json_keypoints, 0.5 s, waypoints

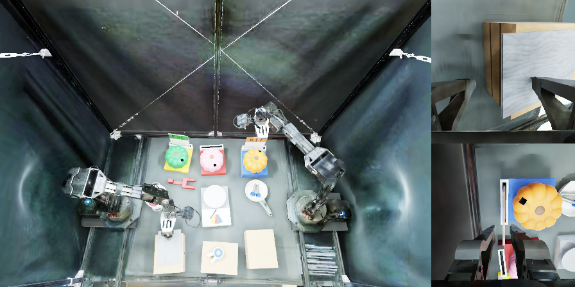R 330 -211 232, 2 2 -100, -100 0 -2, 19. L -113 207 88, -50 -4 -87, -86 -8 50, 65. Camera -227 4 1244, 44 0 -90, 1 -100 1
{"right": {"points": [328.4, -213.4, 352.2, 349.7, -211.4, 232.6, 310.8, -211.3, 232.0]}, "left": {"points": [-53.1, 211.5, 191.9, -149.4, 203.7, 109.1, -76.4, 210.6, 66.8]}}

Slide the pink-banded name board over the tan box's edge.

{"right": {"points": [328.4, -213.3, 352.1, 350.1, -211.4, 232.4, 310.3, -211.3, 231.8]}, "left": {"points": [-29.6, 213.9, 187.4, -124.1, 206.4, 102.6, -50.5, 213.5, 61.9]}}
